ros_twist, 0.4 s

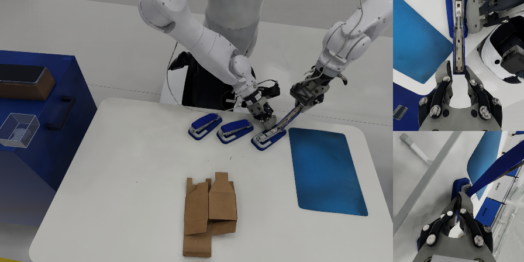R 362 158 18, 50 62 -61, 38 47 79, 0. L 321 248 85, 16 -21 -96, -78 -63 1, 25. Camera 926 -90 729, -59 -2 -81, -7 100 3

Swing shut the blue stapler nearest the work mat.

right_twist: {linear: {x: 0.000, y: 0.000, z: 0.000}, angular: {x: 0.00, y: 0.00, z: 0.00}}
right_gripper: {position: 0.000}
left_twist: {linear: {x: 0.043, y: -0.055, z: 0.055}, angular: {x: 0.07, y: 0.05, z: 0.01}}
left_gripper: {position: 0.018}
